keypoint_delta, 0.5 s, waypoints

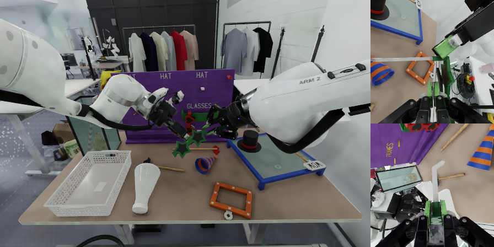R 70 304 502, -62 64 45, 54 77 -33, 15. L 5 339 489, 76 55 -35, 8 -62 -78, 0. Camera 558, -2 48 88, 100 4 0

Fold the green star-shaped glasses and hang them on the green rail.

R500500500509512495492488506 L496495508500498497499503504
